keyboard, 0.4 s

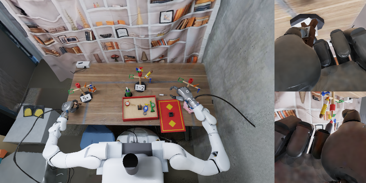R 244 1089 573, -65 65 39, 0 52 -86, 33, tips -38 -143 234, -37 -184 234, -9 -140 134, 11 -142 126, 27 -153 114. L -592 1328 580, 30 86 41, -43 -26 86, 11, tips -35 158 223, -36 177 225, -13 148 138, 9 151 137, 24 157 120. Camera 1416, -2 88 47, 100 2 0

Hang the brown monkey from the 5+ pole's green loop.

R> z2 L> a70 r36 w34 k10 q12 l9 x11
